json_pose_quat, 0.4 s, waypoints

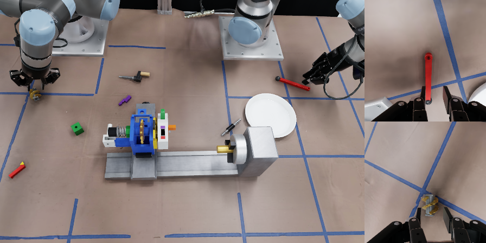R 329 -431 65, -7 -42 -90, -40 84 -36, 39. L 269 531 63, -12 -36 -92, 93 -36 2, 29. Camera 869 17 792, -49 6 -87, 2 100 5
{"right": {"position": [0.329, -0.431, 0.065], "rotation": [0.077, 0.194, -0.956, 0.205], "gripper": 0.039}, "left": {"position": [0.269, 0.531, 0.063], "rotation": [0.118, 0.808, 0.555, -0.156], "gripper": 0.029}}

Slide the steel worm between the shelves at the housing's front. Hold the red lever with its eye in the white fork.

{"left": {"position": [0.264, 0.542, 0.060], "rotation": [0.112, 0.809, 0.555, -0.158], "gripper": 0.028}}
